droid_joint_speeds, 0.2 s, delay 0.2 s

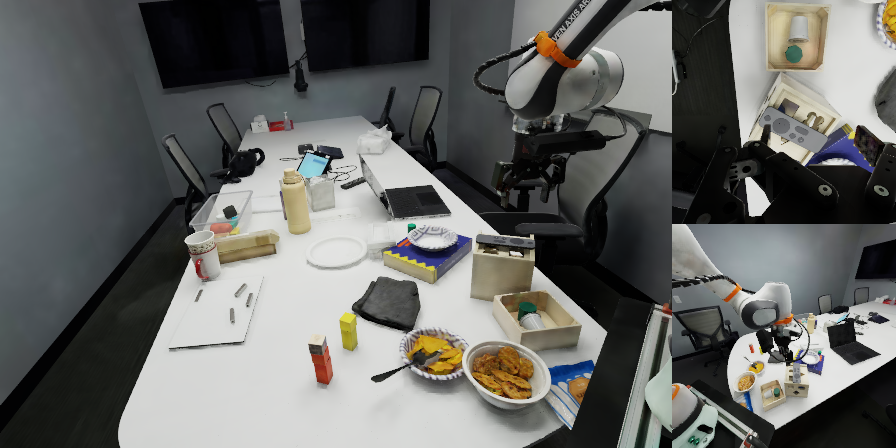R joints -26 -12 -11 -152 -3 142 7, 344 -248 281, 3 -1 -100, 68 73 1, 88. Camera 109 562 630, 66 -62 -43, -72 -69 -10

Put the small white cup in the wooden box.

[0.00, 0.00, 0.01, -0.01, -0.01, 0.01, 0.03, 0.00]
